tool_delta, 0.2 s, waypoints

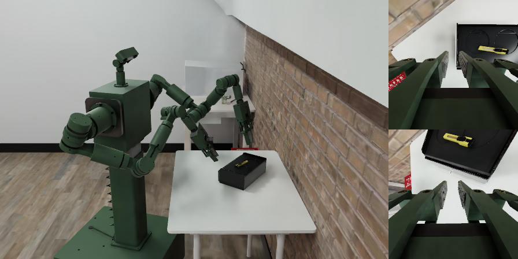R 107 784 1739, 50 81 31, -10 41 -90, 24. L 299 743 1852, 25 95 -18, -58 0 -81, 23. Base. Head 0 50. Camera 893, 0 34 94, 100 0 0

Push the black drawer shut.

done
